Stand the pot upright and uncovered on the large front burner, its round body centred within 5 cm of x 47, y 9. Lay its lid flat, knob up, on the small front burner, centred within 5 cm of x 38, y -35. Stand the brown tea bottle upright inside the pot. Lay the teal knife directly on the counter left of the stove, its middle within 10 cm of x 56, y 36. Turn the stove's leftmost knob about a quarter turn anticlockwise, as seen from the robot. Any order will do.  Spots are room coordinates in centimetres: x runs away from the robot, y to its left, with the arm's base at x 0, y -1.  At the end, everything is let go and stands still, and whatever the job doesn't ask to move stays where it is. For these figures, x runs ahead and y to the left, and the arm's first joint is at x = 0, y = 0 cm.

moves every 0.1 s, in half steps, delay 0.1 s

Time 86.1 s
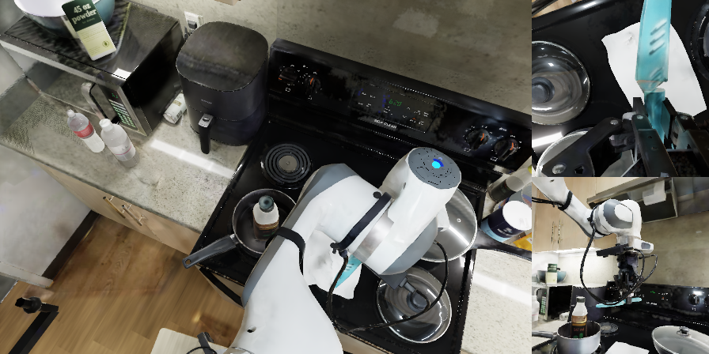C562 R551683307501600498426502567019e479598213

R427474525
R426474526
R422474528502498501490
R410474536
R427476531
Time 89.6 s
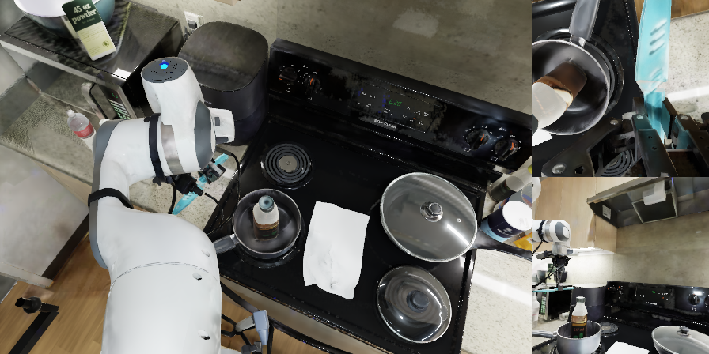C562 R463684348504600498420505560019e485599232

R436542574502498510490
R443532562502498510490
R447540563501500511490
R456546565499500510490
R455556569501500508490
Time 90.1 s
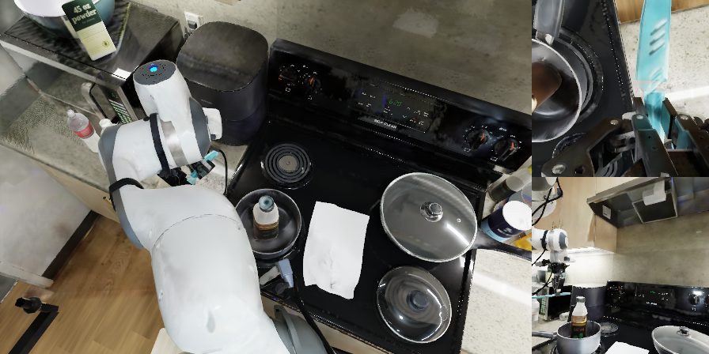C562 R456693355505600499420505560019e494602245

R463542560501500508490
R464550561501500511490
R469554562502500510490
R469562568502502507490
R474546556502502507490
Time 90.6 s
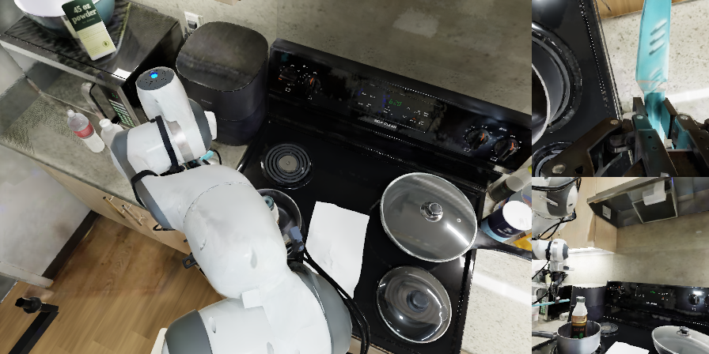C562 R451707363504600498419504559019e499609259

R472550558502502507490
R474554562502502507490
R473562566503502505490
R478548557503502505490
R478554555502502507490
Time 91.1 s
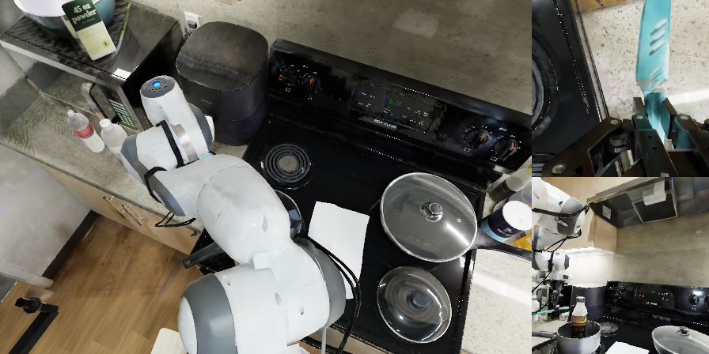C562 R447720369503600498419504559019e500617269

R479560556503502505490
R480568559
R483552551
R484558544
R488564542
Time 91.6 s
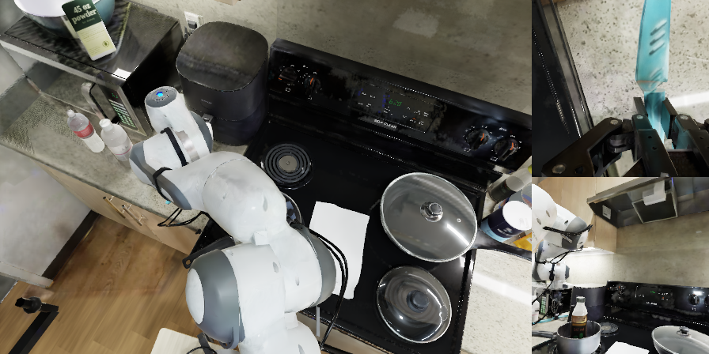C562 R444732373503600498419503559019e500624276

R491574542
R492556538
R492554535
R493548533
R496544533
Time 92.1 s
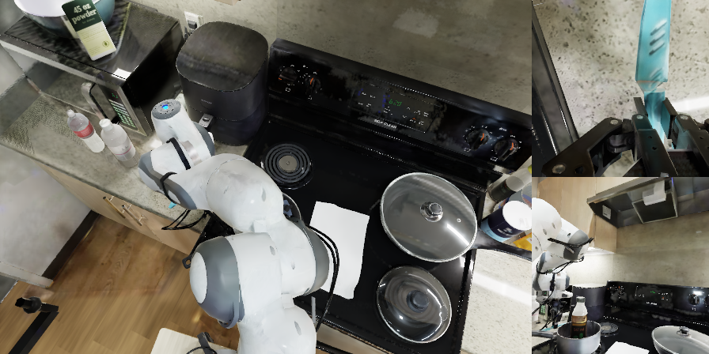C562 R443745375502600498419503559019e499631282

R497540531
R498526530
R498520530
R498514530
R500512528
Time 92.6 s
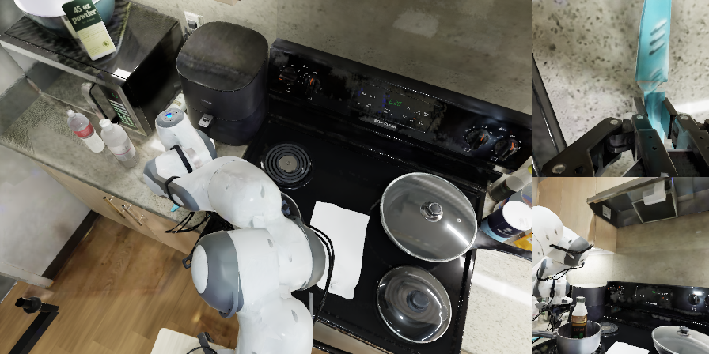C562 R443753375502600497419503559019e498635284

R500508528
R500508528
R500508528
R499510526
R499508526
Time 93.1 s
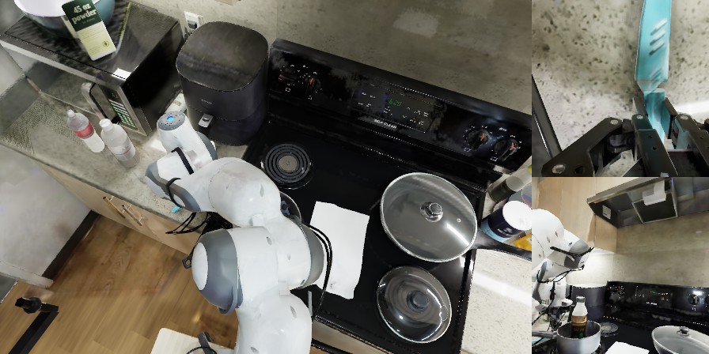C562 R443756375502600497419503559019e498636285

R499502526
R501498527
R501494527
R501492527
R501492527
R501492527
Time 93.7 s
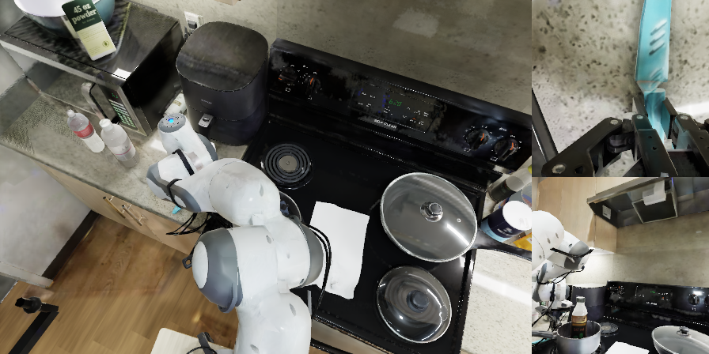C562 R443757376502600498419503559019e498637286

R500494521
R500496516
R499500507
hold
hold
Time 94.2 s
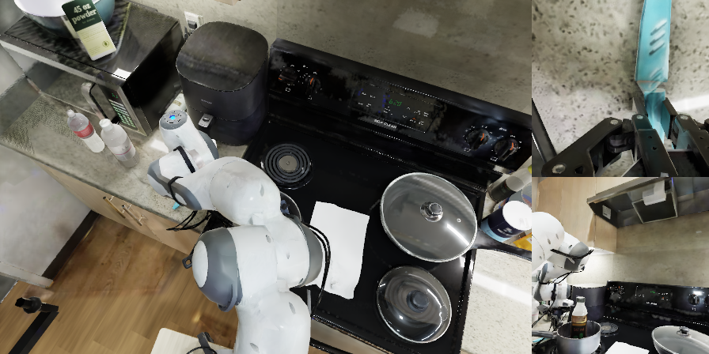C562 R443756379501600500420501560019e498638286

hold
hold
hold
R501498498500498500521
R501498498500498500521
R501498498500498500521
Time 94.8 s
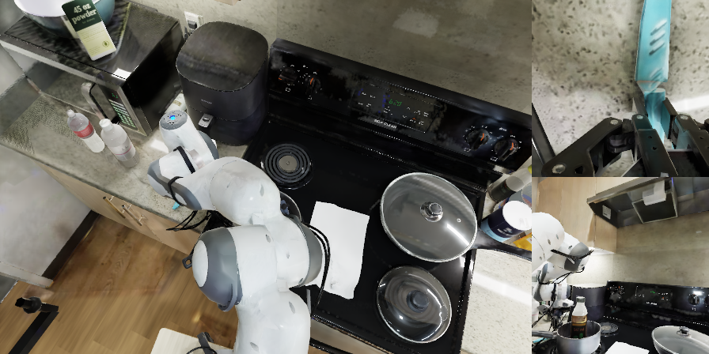C562 R443756379501600500420501560026e498638286

R501498498500498500514
R501498498500498500505
hold
hold
hold
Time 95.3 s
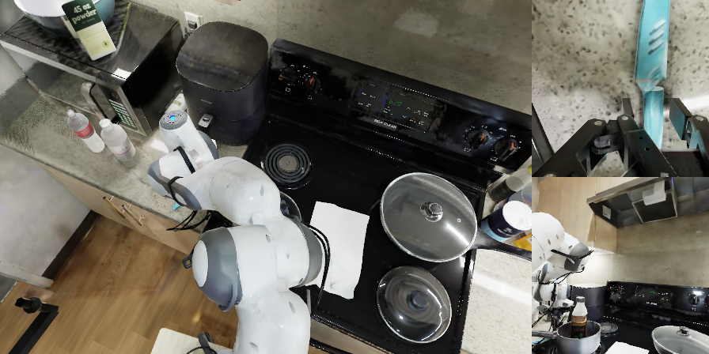C562 R443756379501600500420501560040e498638286

hold
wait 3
R500470497498500499506
R501442496500500500506
R499400492497500500521
R500366482497502500516
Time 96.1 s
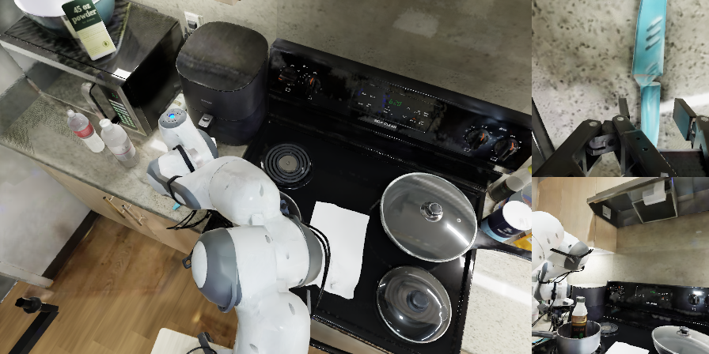C562 R442749380500600501419499559052e498634284

R502348470496502499529
R502342463494500498521
R505366457494500498523
R506390455491500498515
R508436460491500498508
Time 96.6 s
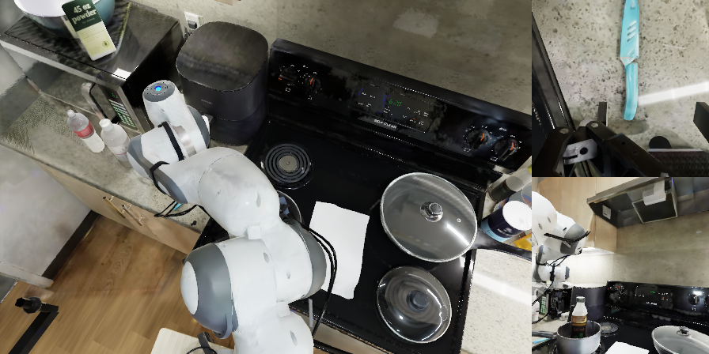C562 R441725379500600502420499560088e497625278

R508472465493500499500
R509496471493500499500
R507506472492500501500
R505504475493500502500
R504500477493500502500
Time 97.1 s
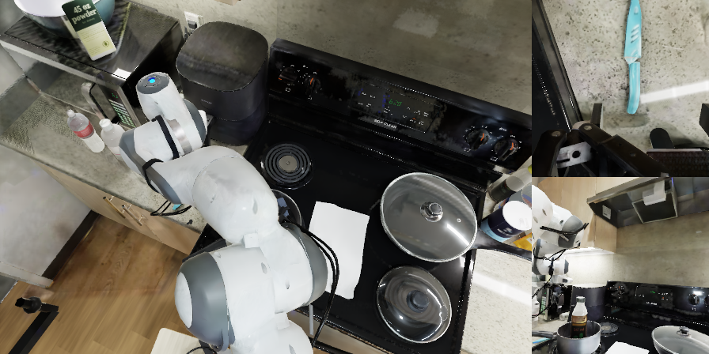C562 R441721377501600501420500559088e497622275

R503498481
R503496487
R501496493
R501496496
hold
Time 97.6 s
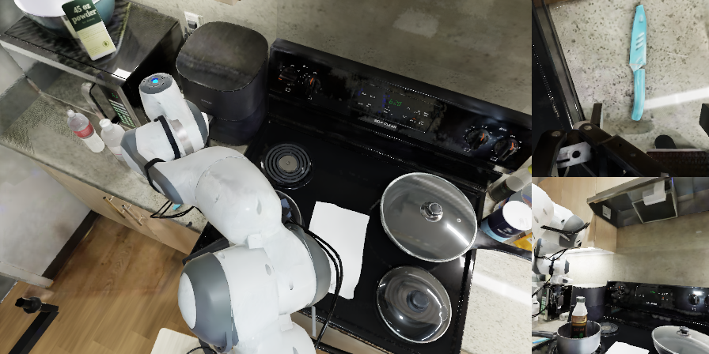C562 R442721375500600499420501559088e498622274

hold
hold
hold
hold
hold
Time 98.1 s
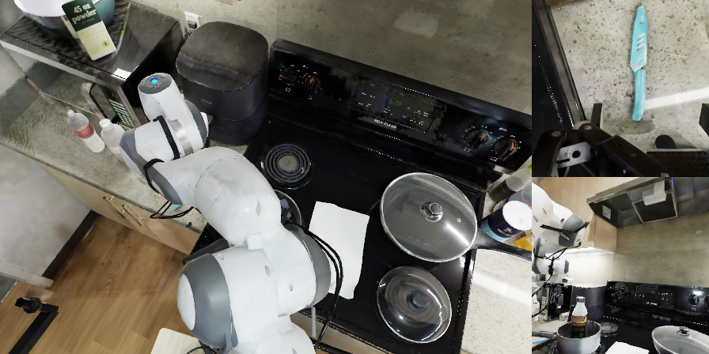C562 R442721375500600499419501559088e498621274

hold
hold
hold
hold
hold
